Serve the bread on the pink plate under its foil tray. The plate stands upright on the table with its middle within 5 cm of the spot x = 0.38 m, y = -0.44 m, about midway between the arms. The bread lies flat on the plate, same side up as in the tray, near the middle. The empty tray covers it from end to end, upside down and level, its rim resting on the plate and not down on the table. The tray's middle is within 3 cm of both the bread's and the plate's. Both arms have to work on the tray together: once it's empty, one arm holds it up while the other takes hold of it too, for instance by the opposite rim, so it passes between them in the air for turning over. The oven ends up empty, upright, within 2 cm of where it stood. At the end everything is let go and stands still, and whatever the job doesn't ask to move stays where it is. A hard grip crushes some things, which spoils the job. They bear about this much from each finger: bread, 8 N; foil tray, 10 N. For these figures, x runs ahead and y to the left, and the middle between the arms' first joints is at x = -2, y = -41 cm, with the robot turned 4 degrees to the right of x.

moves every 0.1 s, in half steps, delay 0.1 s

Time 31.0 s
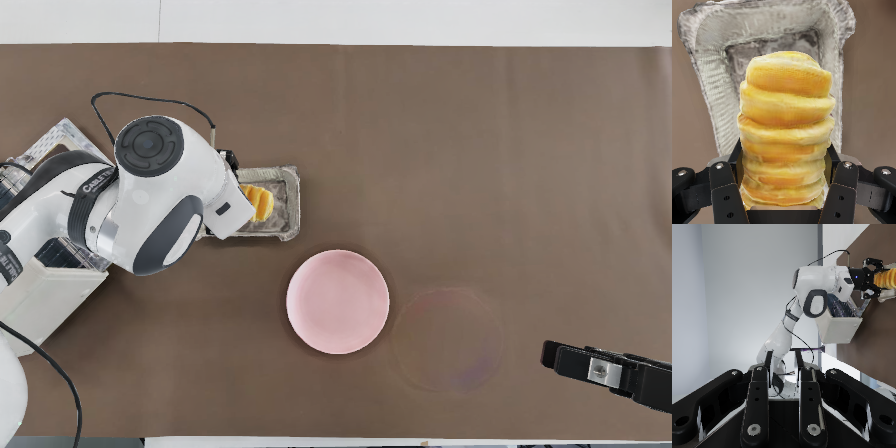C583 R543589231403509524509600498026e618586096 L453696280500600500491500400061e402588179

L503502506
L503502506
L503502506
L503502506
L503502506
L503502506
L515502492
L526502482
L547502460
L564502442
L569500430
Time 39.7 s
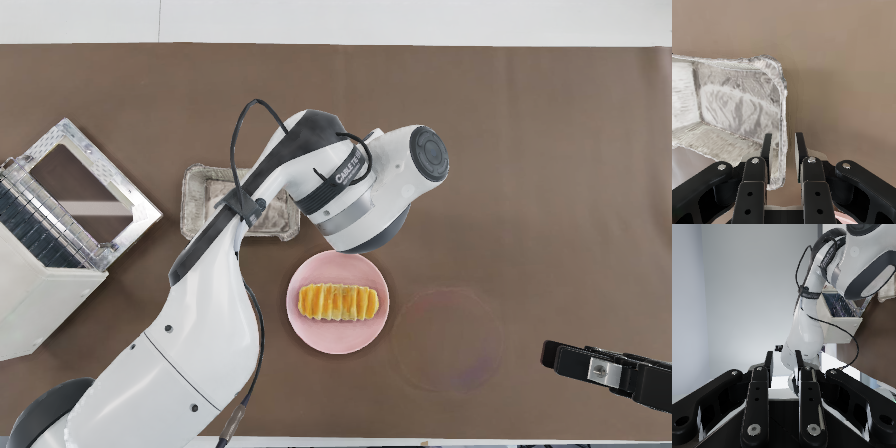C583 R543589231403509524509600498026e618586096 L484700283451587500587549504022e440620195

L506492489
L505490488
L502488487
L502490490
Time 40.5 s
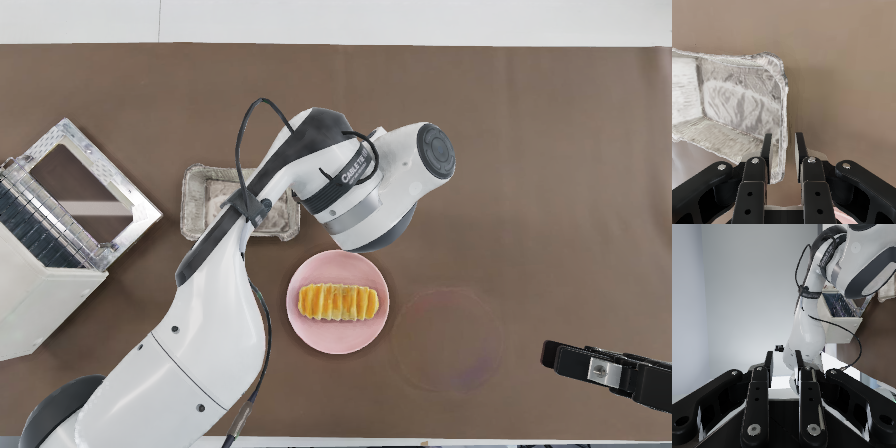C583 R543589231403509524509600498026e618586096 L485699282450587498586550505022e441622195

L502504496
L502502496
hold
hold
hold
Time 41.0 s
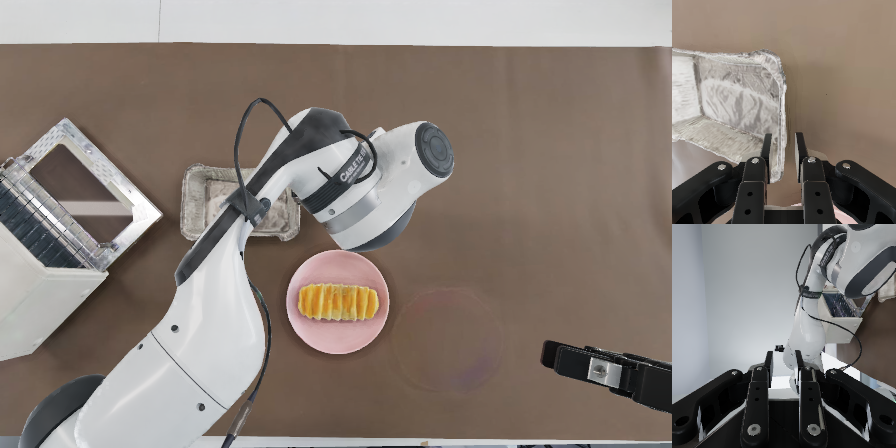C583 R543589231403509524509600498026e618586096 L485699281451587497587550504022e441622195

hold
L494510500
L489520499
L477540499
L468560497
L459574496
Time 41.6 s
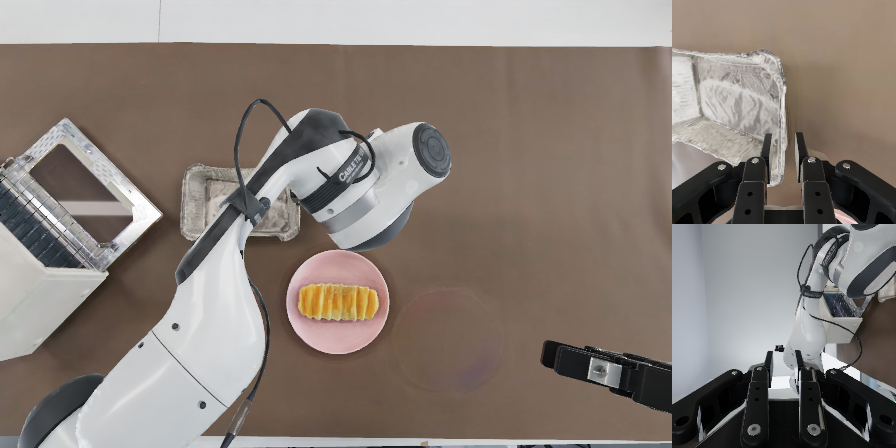C583 R543589231403509524509600498026e618586096 L483703282450587497587550504022e440622195

L452576495
L454564491
L460552488
L471532486
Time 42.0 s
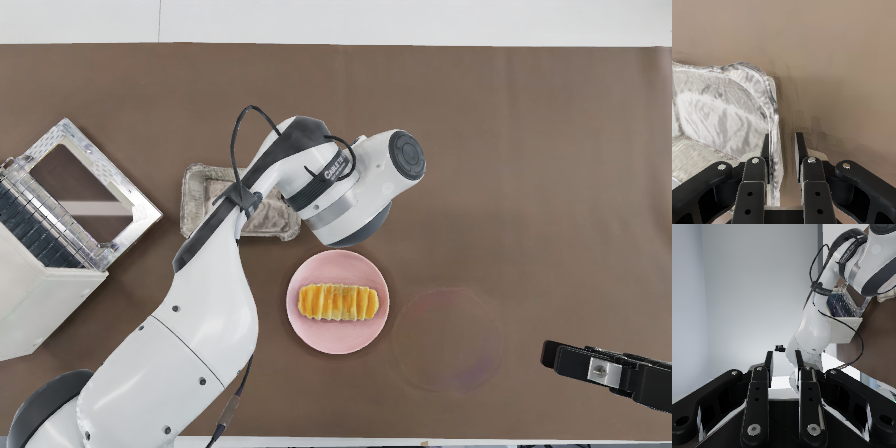C583 R543589231403509524509600498026e618586096 L477715282450587496587550502022e438622197

L479516486
L500500500500500500500
L500500500
hold
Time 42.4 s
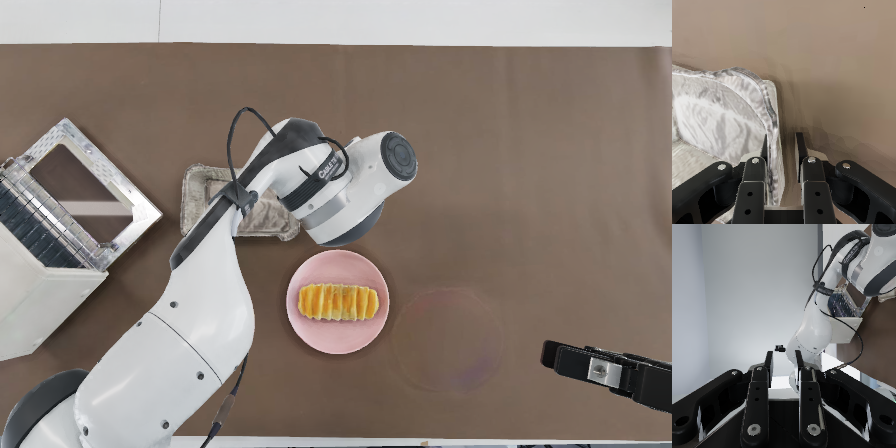C583 R543589231403509524509600498026e618586096 L477716283450587496587550503022e437622197

hold
L499500496500500500494
L498500491501500499494
L495502488503498497495
L494502484
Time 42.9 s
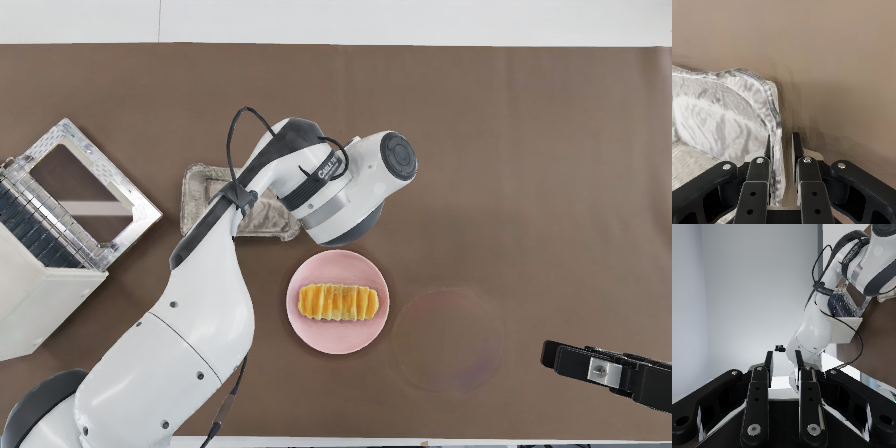C583 R543589231403509524509600498026e618586096 L477716283450587496587550503016e437622197

L494502487
L494500487
L494498487
L493498490
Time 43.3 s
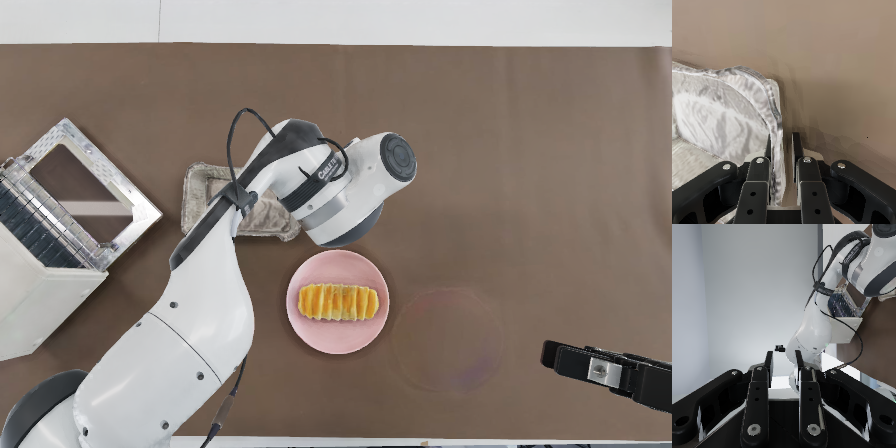C583 R543589231403509524509600498026e618586096 L477716282450587496587550502016e437621197

L493498490
L495498491
L492500488
L492502485
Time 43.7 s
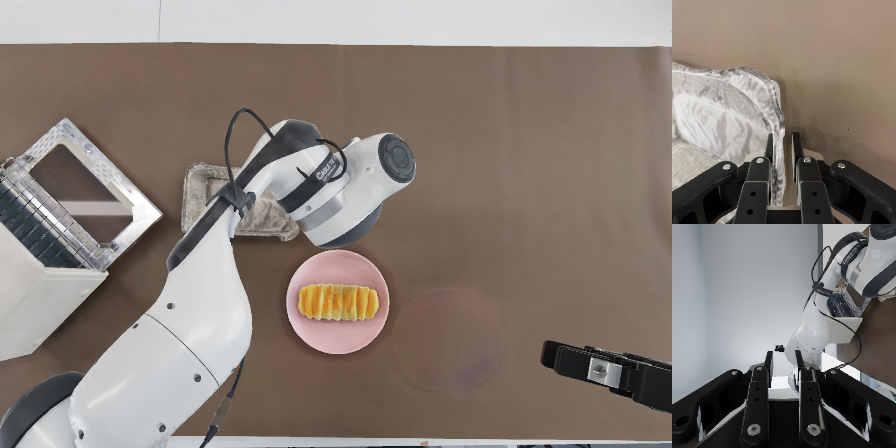C583 R543589231403509524509600498026e618586096 L477715283452587497587548504016e437620196

L494506487
L496508490
L500508494
L503506500
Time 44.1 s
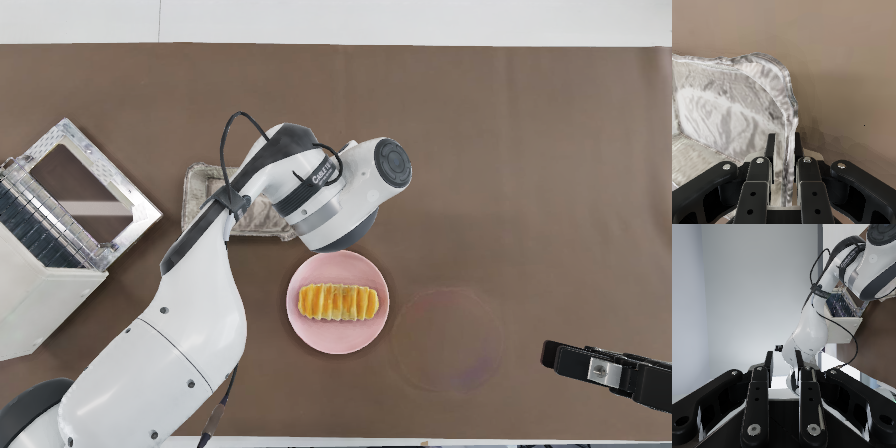C583 R543589231403509524509600498026e618586096 L475716281451587497587549504016e436618196

L504504502
L506500503
L504500504
L504500504
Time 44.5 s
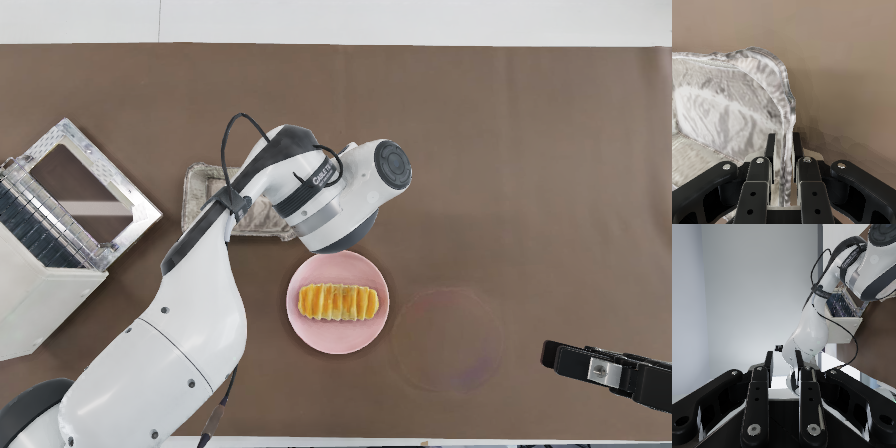C583 R543589231403509524509600498026e618586096 L476716280451587497587549504016e436618196

L503500506
L503500506
L503500506
L501502504
L503502503
L501504501
L501504501
L501504501
hold
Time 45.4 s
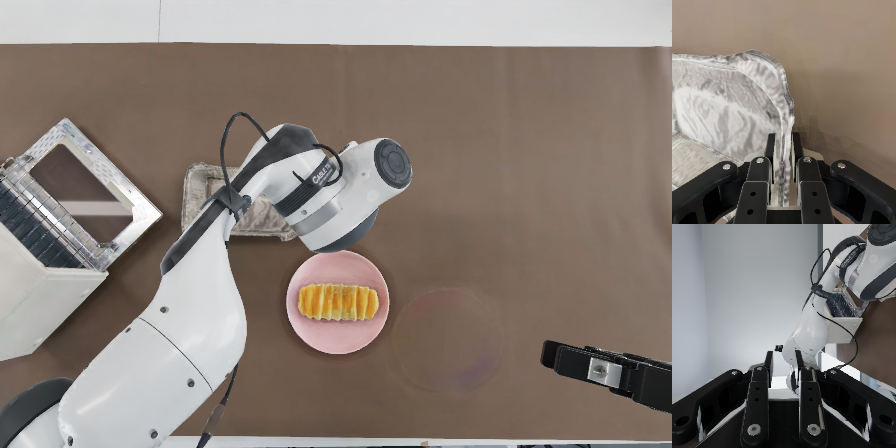C583 R543589231403509524509600498026e618586096 L476716281452588497587548504016e436618196

hold
hold
hold
hold
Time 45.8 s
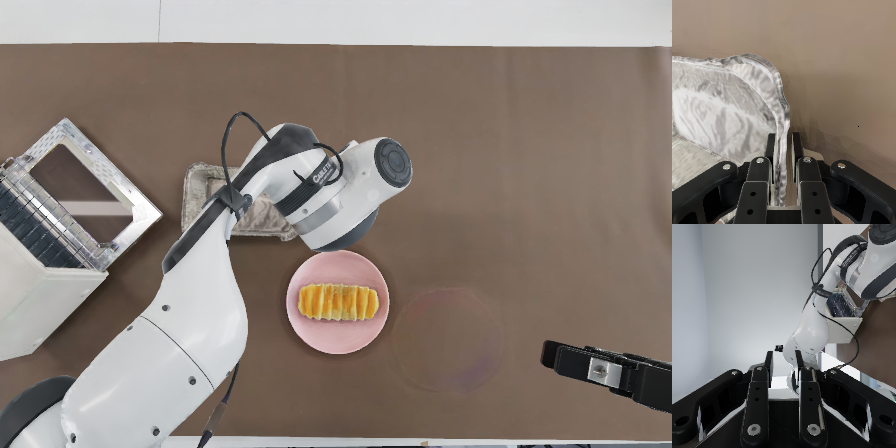C583 R543589231403509524509600498026e618586096 L476716281452588497588548504016e436618196

hold
L497500500501502501500
L497502500
L497504500501504501500
L497504500
L497504500501506501490
L497504500501506501490
L497504500501506501491
L499504501
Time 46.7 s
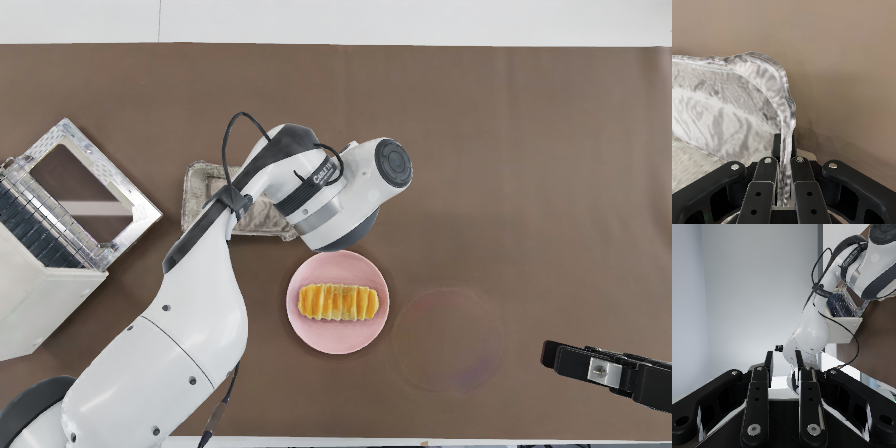C583 R543589231403509524509600498026e618586096 L476717281452587497587548504006e436618196

L497502503
L498500504
hold
hold
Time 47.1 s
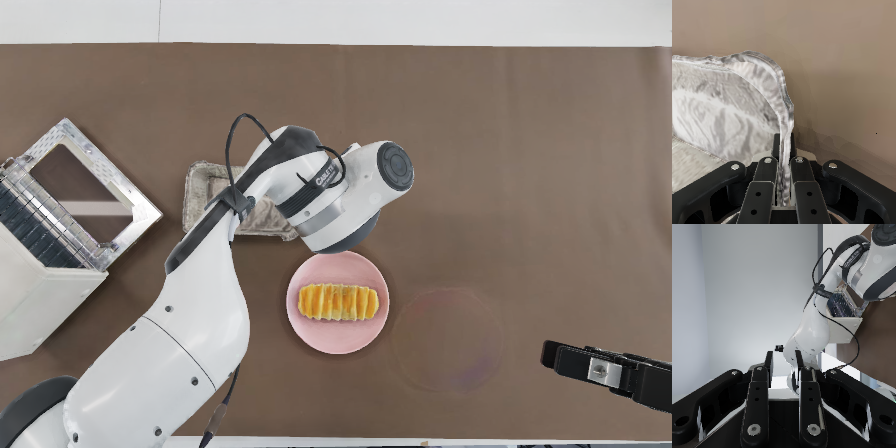C583 R543589231403509524509600498026e618586096 L476717281451587498587549502007e436618196

hold
hold
hold
hold
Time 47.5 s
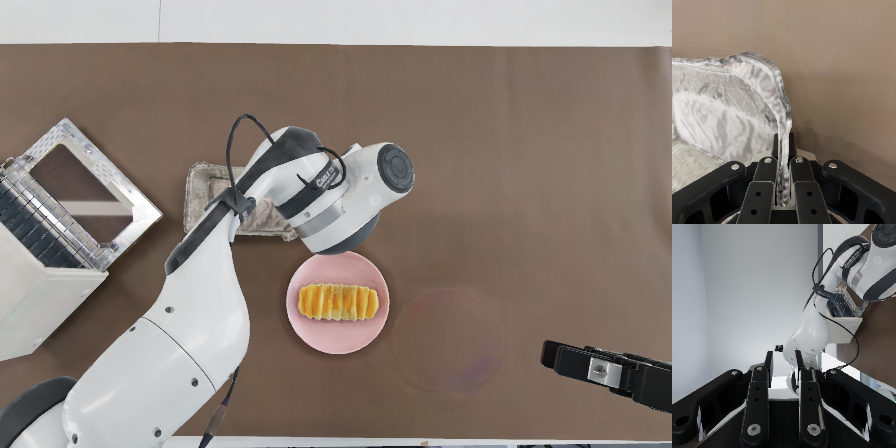C583 R543589231403509524509600498026e618586096 L476717281451587499587549502007e436618196

L497492500
L497484500
L494460497500498506500
L492438497500500508500
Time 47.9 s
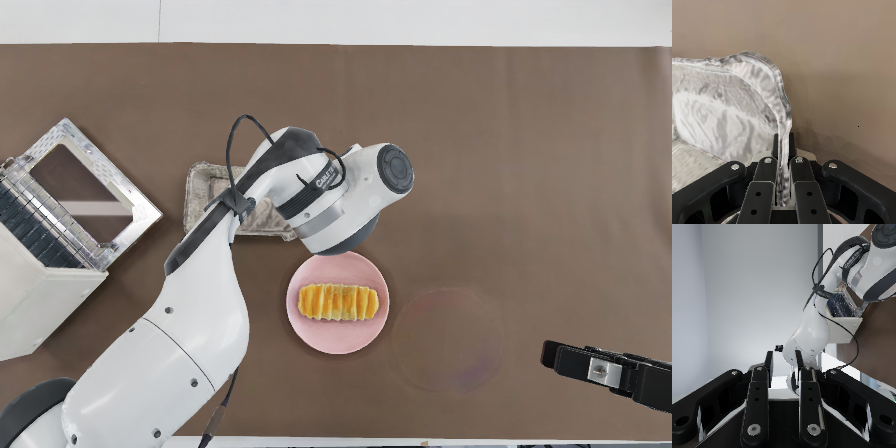C583 R543589231403509524509600498026e618586096 L476717281451587499587549502007e436617195

L485410492500502521500
L481390488501504534500
L488404487501504531500
L491404487502504536500
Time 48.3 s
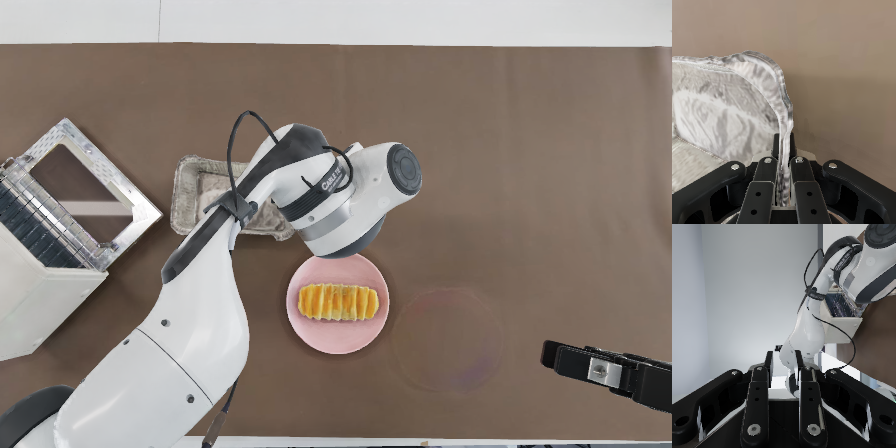C583 R543589231403509524509600498026e618586096 L473705280442582501582558500007e437616193

L488406487502506538500
L486418491501504534500
L488414492502504536500
L486408491504504540500
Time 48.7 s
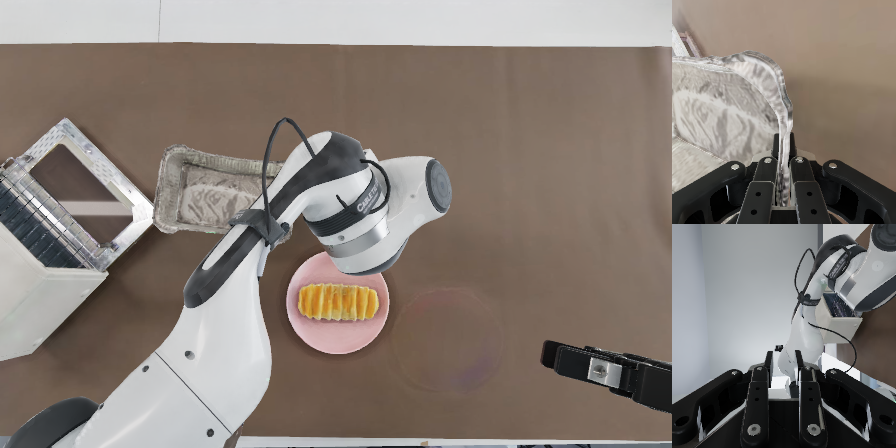C583 R543589231403509524509600498026e618586096 L471694278429571505571571498007e442615190

L488420492502502536500
L491416490502502538500
L491412490504502540500
L495428491501502534500
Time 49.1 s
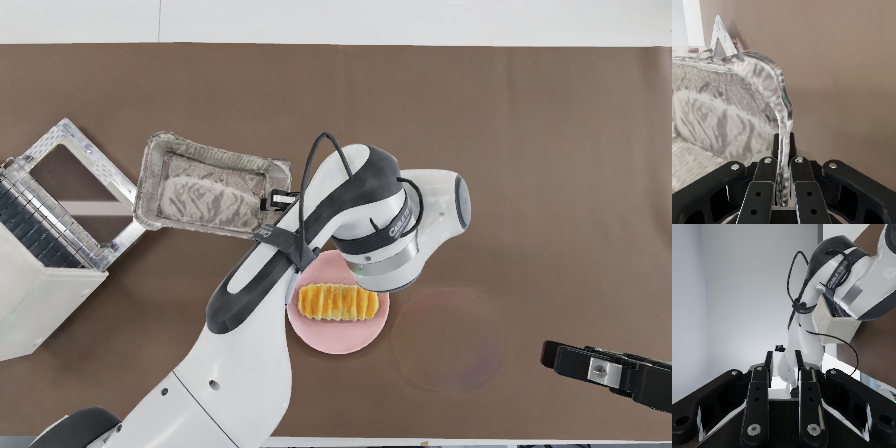C583 R543589231403509524509600498026e618586096 L467681276418556509556583497007e445616187

L495424488504502537500
L492416485506502543500
L488406484507502550500
L491404481510502553500
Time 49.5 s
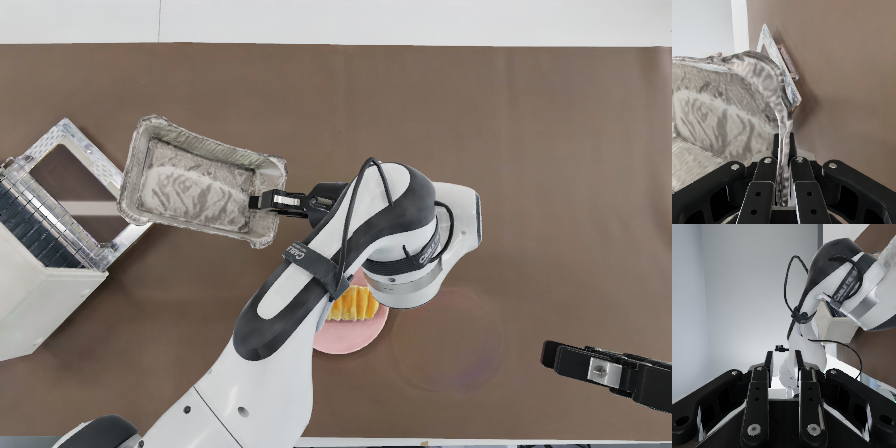C583 R543589231403509524509600498026e618586096 L464668276407535514535594498007e450617184

L494406478511502554500
L491406475511502554500
R491498505 L489406475510502556500
R481496509500500503500 L486406472510502556500
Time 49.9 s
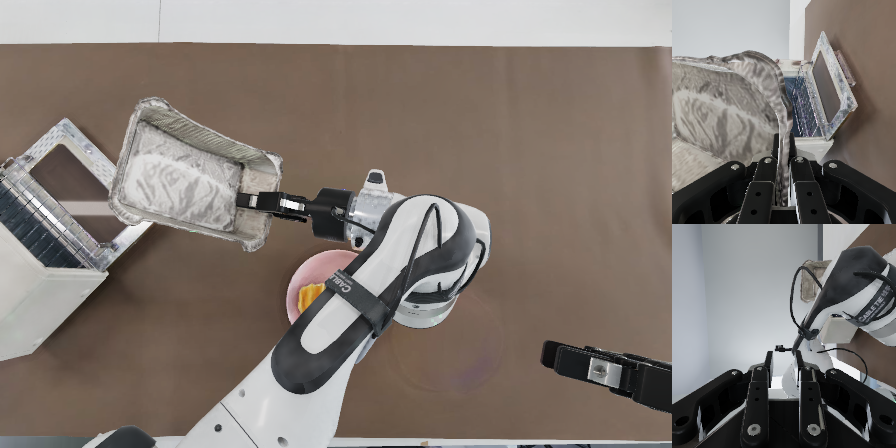C583 R543589231403509524509600498026e618586097 L463657274403512519513599502007e453618181

R456490520503502506500 L485404471513502556500
R435486532504504507500 L485402468513502556500
R417486545504504507500 L485402468513502553500
R407486552505506506500 L486404467514502552500
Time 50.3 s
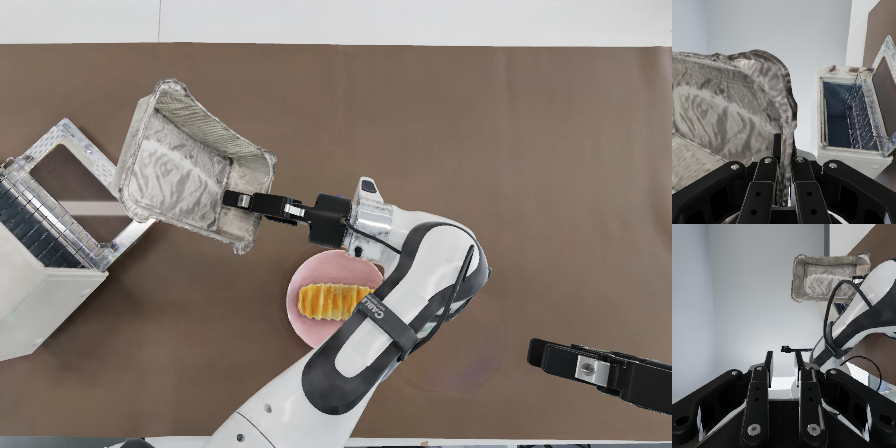C583 R537586233403504524503600498026e617584099 L460646273404484522485599507007e454617178

R428490546506504503500 L492426470511500539500
R430490547506504503500 L492430470512500537500
R428484549505506506500 L494428470512500540500
R441486542507506505500 L497438470511500533500
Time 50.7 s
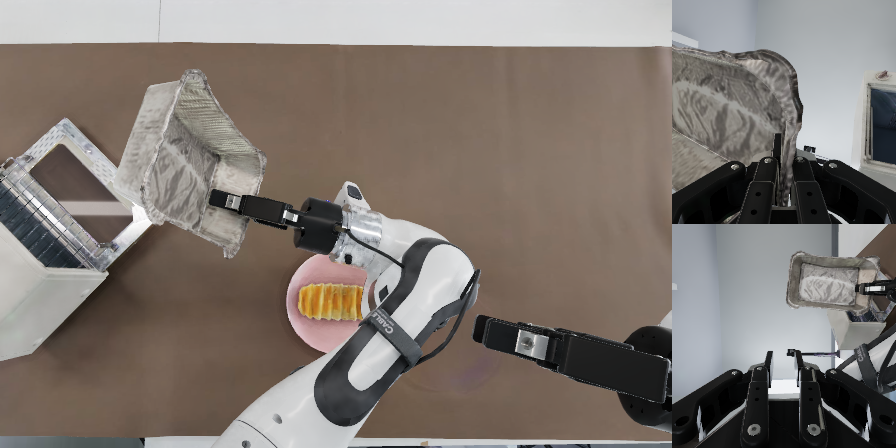C583 R525584239403499525499600498026e615581106 L458636272411461522463592513007e454614175

R431486543507506505500 L497436470514500536500
R425484546505506506500 L499430469515502540500
R439488539507506505500 L500438470514502533500
R433488542507506505500 L500436470514502533500
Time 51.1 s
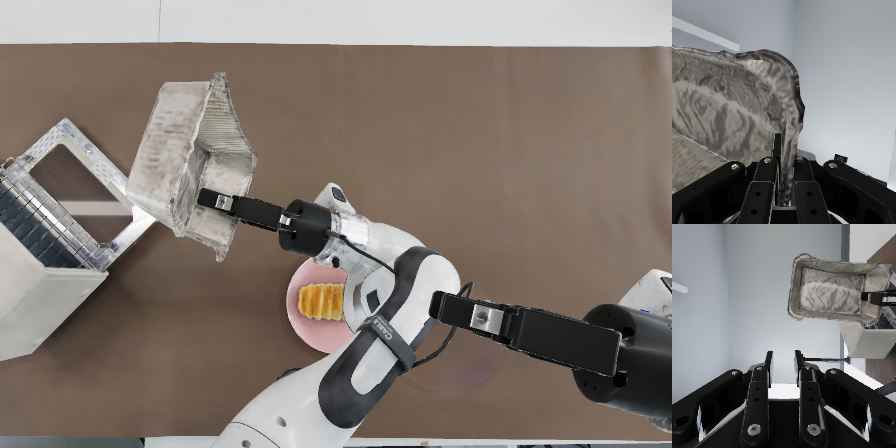C583 R517582243404495527495600500026e613579112 L457631271418447522449584517007e454613174

R433488542507506505500 L502436469514502533500
R439486539506506503500 L504436469514502530500
R441488537506506503500 L504440469513502529500
R449490533506506503500 L506446471513500526500
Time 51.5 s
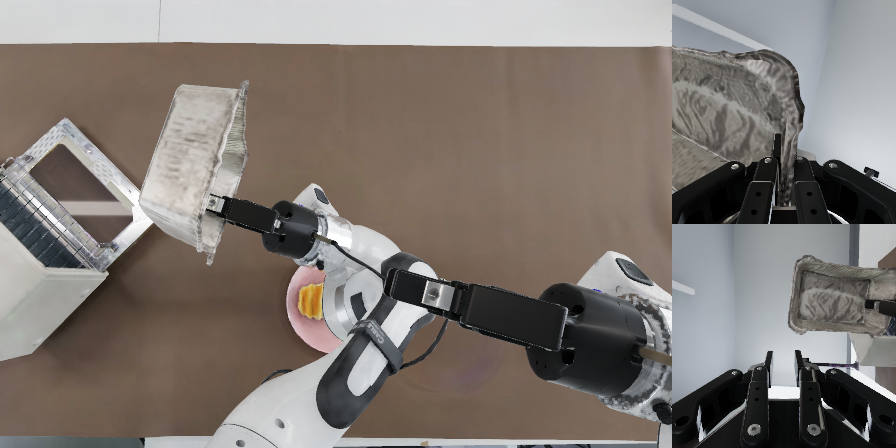C583 R508580248404491528491600501026e610577118 L455625270429433521436574522007e453610173

R455492530506506503500 L507448472513500523500
R460494525504506502500 L507454472512500519500
R466494522503506500500 L510458472510500518500
R471494518504504499500 L513460472509500513500
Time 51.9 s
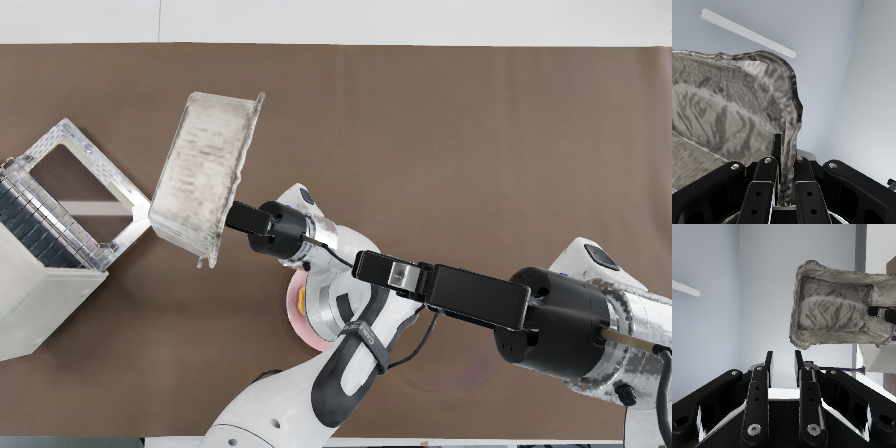C583 R503579250405489528489599501026e608576122 L454622270436426520430567524007e452609172

R475494517504504499500 L514460474511500512500
R475494517506504500500 L514460474509500510500
R475496517506506500500 L514460474511500512500
R475498514504506499500 L513462475511500509500
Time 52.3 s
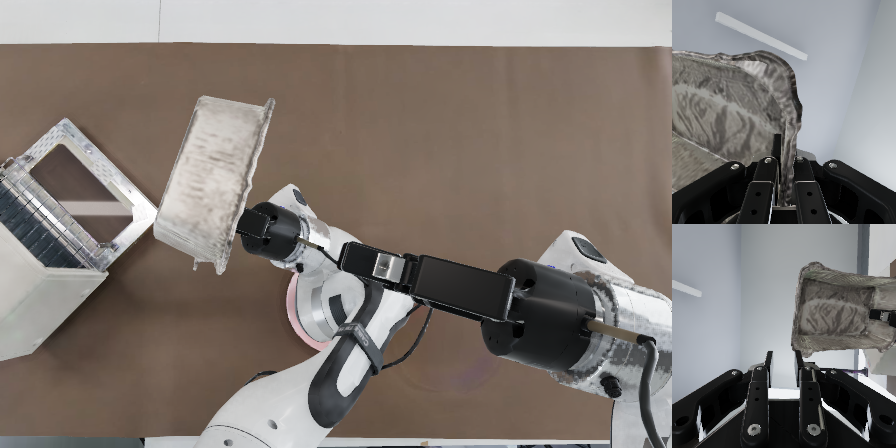C583 R501578251405488528488599502026e607575124 L454620269440422520427563526007e452608172

R480500513503506497500 L513466475510500508500
R485500511 L514470477510498505500
R488498508 L517472477510498502500
R491500508 L517472477508500500500
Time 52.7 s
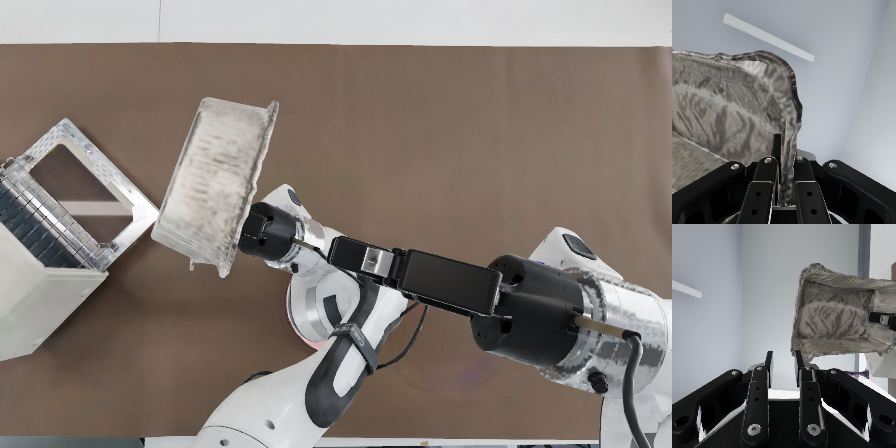C583 R500578252405488529488599502026e606575125 L453619269442421519425561526007e451607171

R490500507 L518472478508500500500
R491500505 L515476481506500500500
R493500504 L509484489
R497500503 L504492496
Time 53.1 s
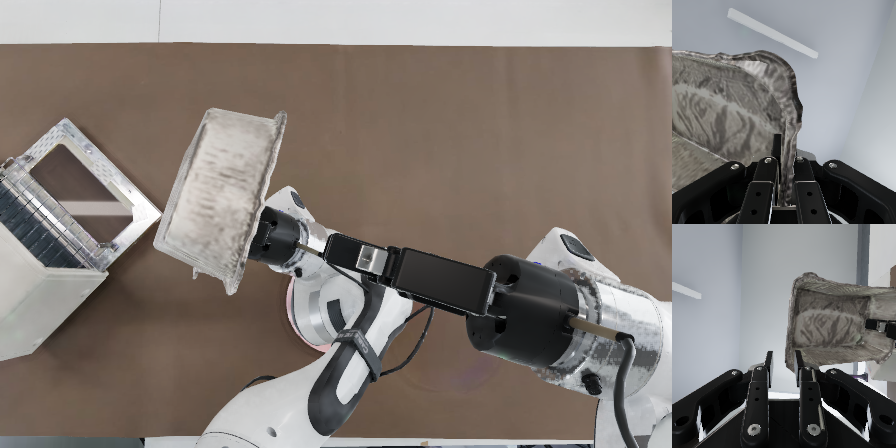C583 R498578253405488531489599503026e606575125 L456616266442420517425560528007e451607170

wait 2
L500504503
L500504503
L500504503
L500504503
L500504503
L500504503
L500504503
L501504501
L501504501
hold
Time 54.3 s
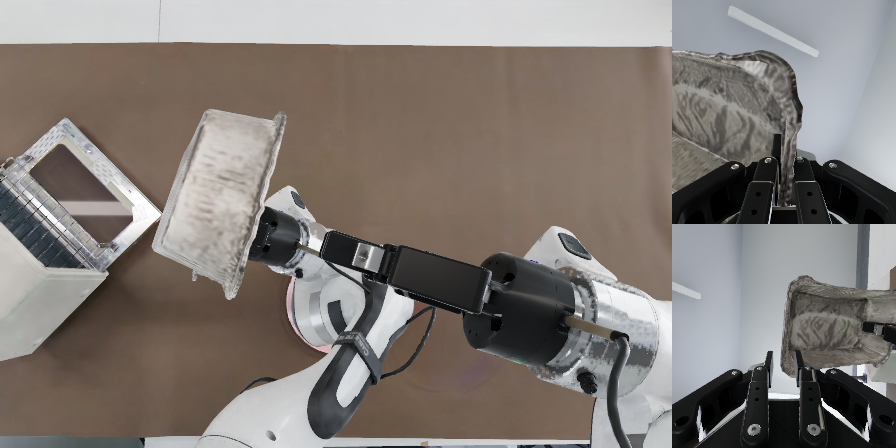C583 R498578253406488531489599504026e606575126 L456615266442420517425560528007e451606170

hold
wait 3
R494502508499496501500
R485502519494494503500
R469504534493490504500
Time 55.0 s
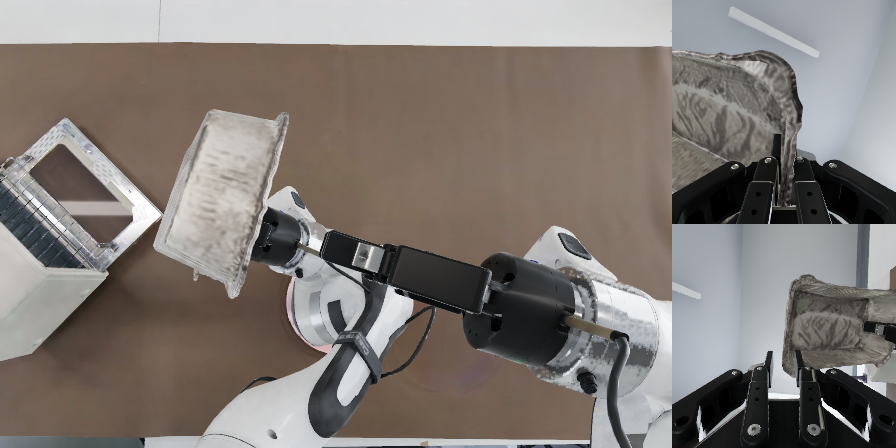C583 R498578254405488530489599503026e605575128 L456616266443420517425560528007e451607170

R454504544488488505500
R457504542488488505500
R451502536490490504500
R451496526491492502500
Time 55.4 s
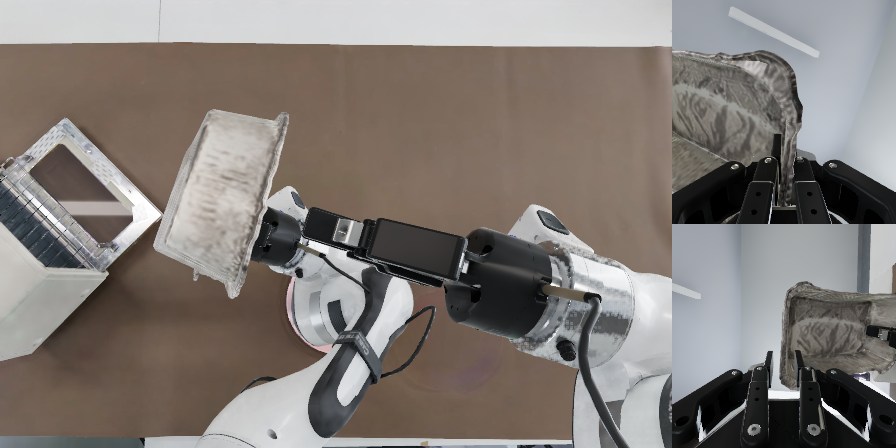C583 R493579259405488528488599501026e602575133 L456616266443420517425560528007e451607170

R452492516494494503500
R458492511494494503500
R466494510493496501500
R470496511493498501500
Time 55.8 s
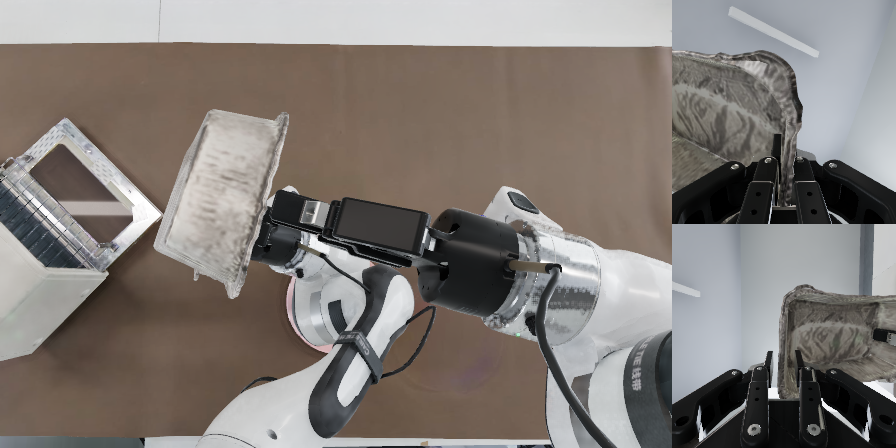C583 R488578260404487526487599500026e600575137 L456616266442420517425560528007e451607170

R473496511493498501500
R471498510494498500500
R475500509
R478500509494500500500
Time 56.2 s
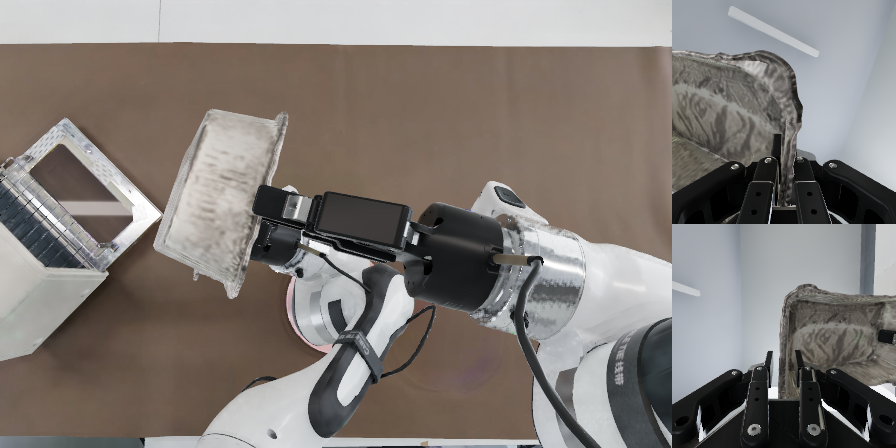C583 R485577261404487526487599500026e599575139 L456615266442420517425560528007e451607170

R478500509494500500500
R483500508494500500500
R484500506
R488500505493498501484
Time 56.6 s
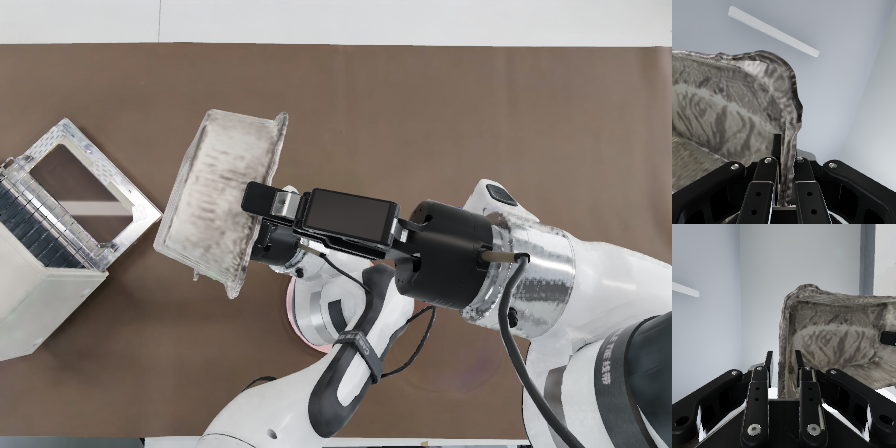C583 R484577261404488526487599500025e598575140 L456616266442420517425560528007e451607170

R490502507493498501484
R491502505493498501486
R491502505
R491504502
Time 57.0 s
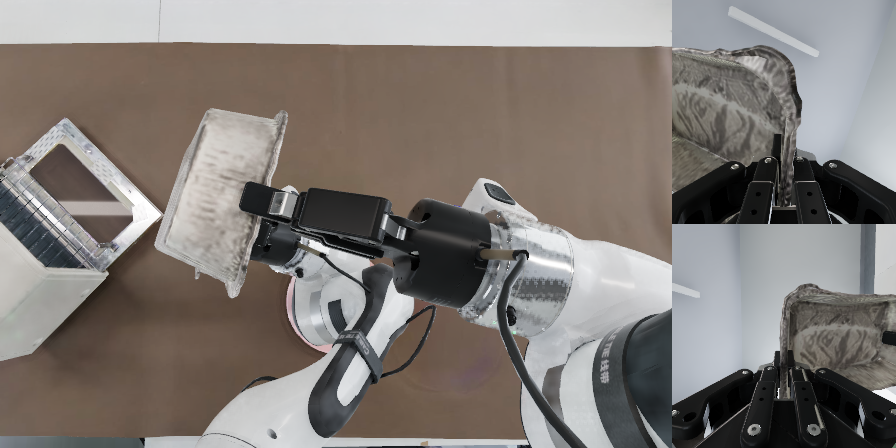C583 R484577262404487526486599498010e598575140 L456616266442420517425560528007e451607170

R491504502
R494506500
R496506498
R496506498
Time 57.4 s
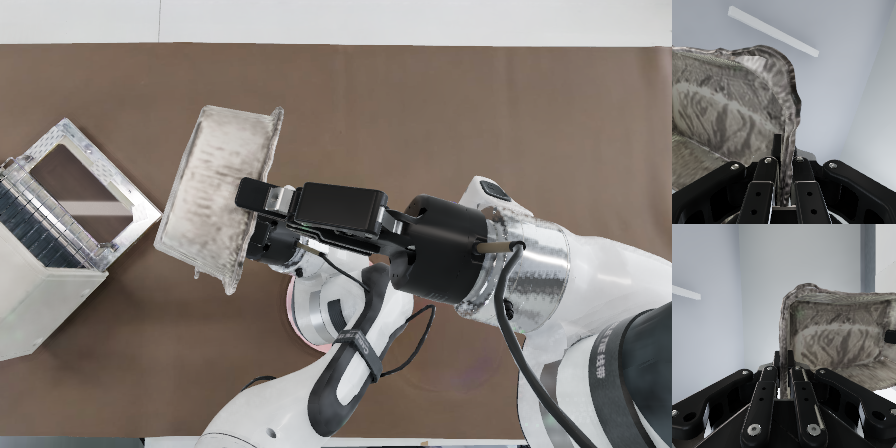C583 R483577262404487526486599497010e598575141 L456616266442420517425560528007e451607170

R499506499
R499508499
R499508499
R499508499
R499508499
R499506499
R499506499
R499506499
R499506499
R499506499
R499506499
R499506499
R499506499
R499506499
R499506499
R499506499
R499508499
R499510499
R499510499
R499508499
R499508499
R499510499
R499510499
R499508499
R499508499
R499510499
R499510499
R499508499
R499508499
R499510499
R499510499
R499504499
R500500500
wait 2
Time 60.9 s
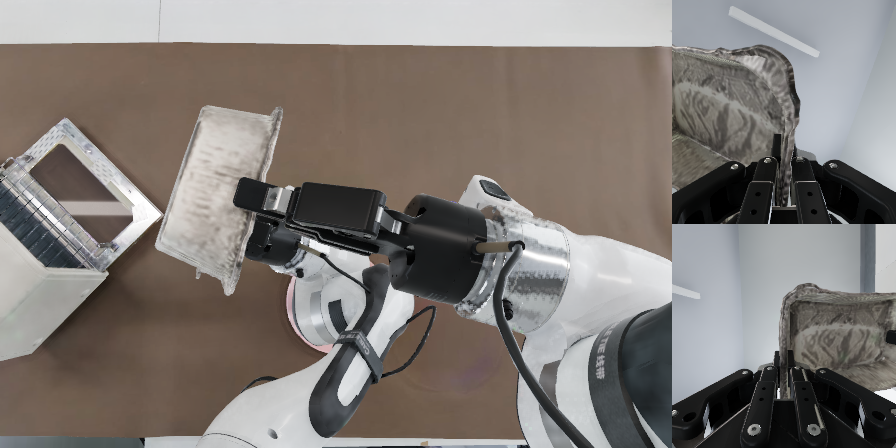C583 R483576262404487526486599497010e598575141 L456616266443420517425560528007e452607170

R500504500
R500504500
R500504500
R500506500
R500504500
R500504500
R500506500
R500504500
R500504500
R500504500
R500504500
R500502500
R500498500
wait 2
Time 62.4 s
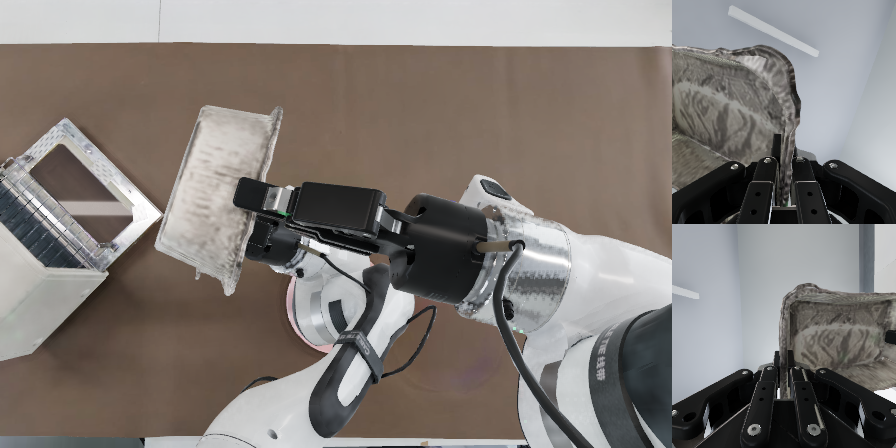C583 R483576262404488526487599497010e598575141 L456616266442420517425560528007e452607170

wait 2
R500496500503502506500
R500496500504502510500
R500496500504502510500
R500496500505502509500
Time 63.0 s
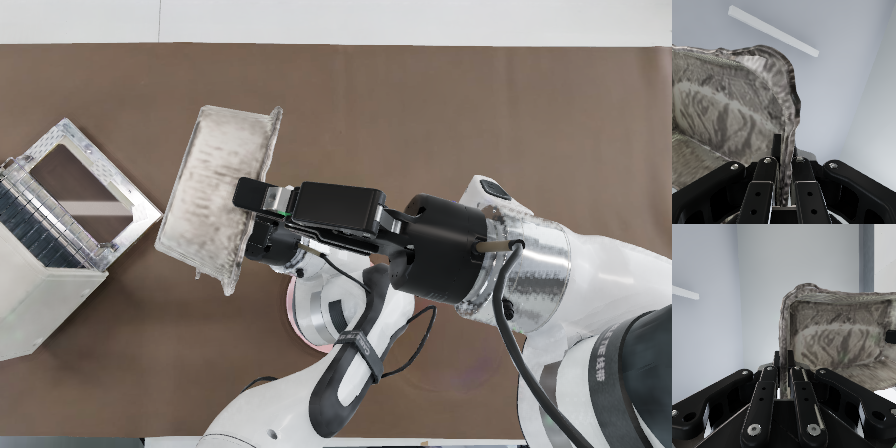C583 R483576262404487526486599496010e598575141 L456615266442420517425560528007e452607170

R501498499504502507500
R501498499504500507500
R501498499505500506500
hold
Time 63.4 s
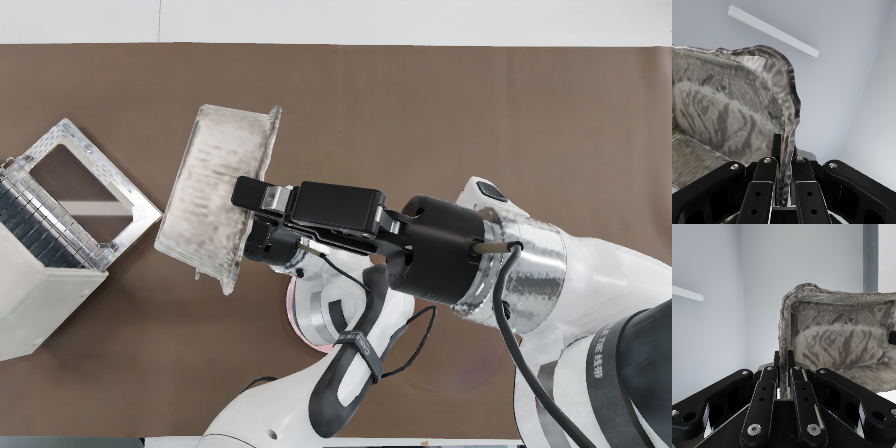C583 R483576262405485526484599497010e598575141 L456615266442420516425560528007e452607170

hold
hold
L500500500500500500517
L500500500500500500517
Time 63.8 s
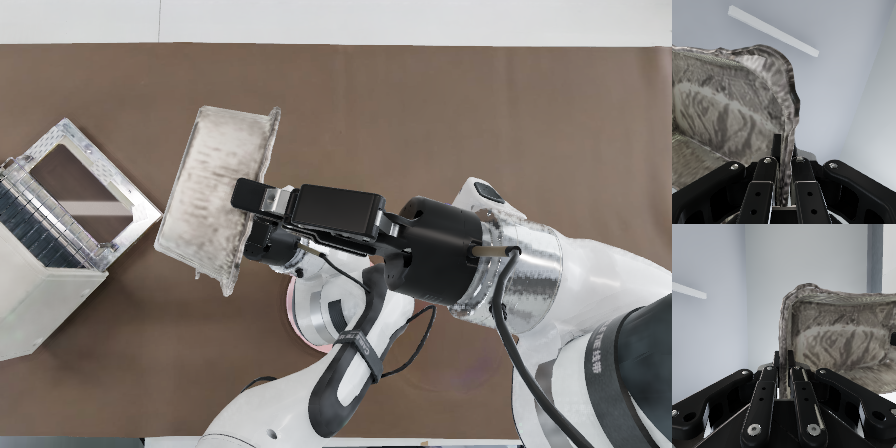C583 R482576262405484526483599499010e598575141 L456615266442420516425560528008e451607170

L501500501500500500516
R504490502
R507488502
R507488502
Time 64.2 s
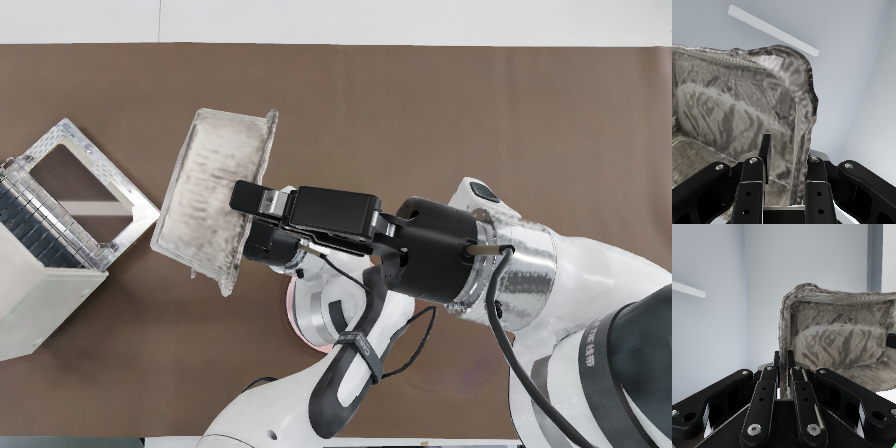C583 R482577262405484525483599499010e597575142 L456615266442420516425560528024e451607170

R507488502
R507488502
R506488500
R506488500
R504490499
R503492497
R503496497
R499494499 L503508503
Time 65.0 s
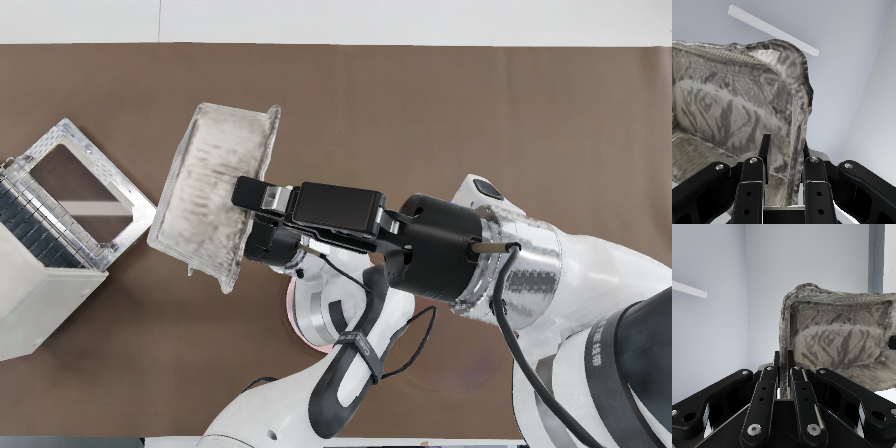C583 R482576262405483526483598499010e597575142 L456615266442420516425560528024e451607170

R497492500 L506512500
R490482501 L514522498
R481476503 L521532497
R476470506 L511546488499498496500
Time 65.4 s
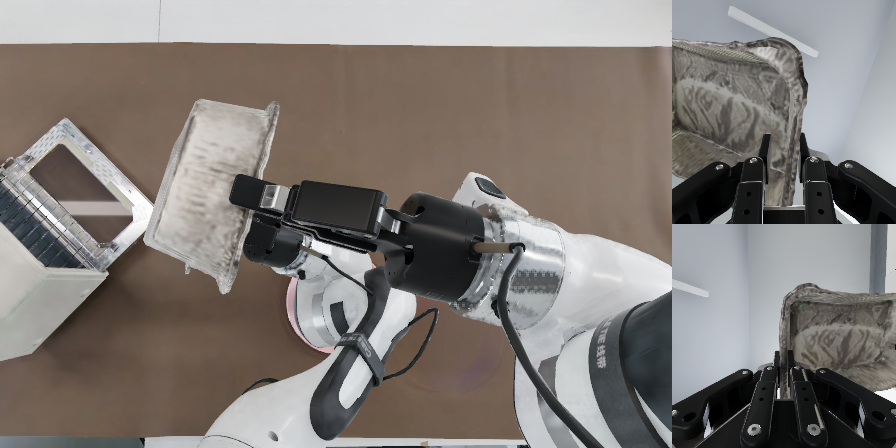C583 R482573262405482525482598501010e597575142 L458617265442420518426560528024e452607170

R468472510 L500556479496498490500
R470482511494500497500 L471564465493498480500
R471492513493500495500 L447566453492498470500
R475502514495500494500 L436558450492500470500
